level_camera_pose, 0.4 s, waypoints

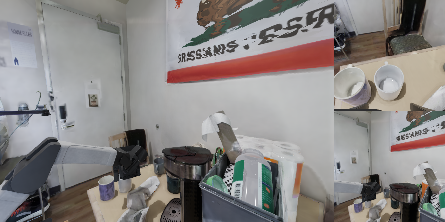R -218 438 651, -36 49 79, 91 0 42, 72. Camera 562, 0 13 99, 100 1 0
R445610413464549579591500542072

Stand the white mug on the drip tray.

R440623423462540584591502540073
